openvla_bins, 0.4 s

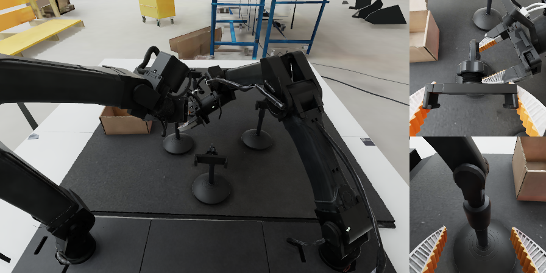R -80 -50 759, -84 51 19, -17 -57 80, 68. L -102 -71 644, 3 1 100, 100 4 -3, 73. Camera 561, 0 -76 -65

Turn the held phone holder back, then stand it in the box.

160 110 104 128 157 157 255 128 128 128 128 128 128 162
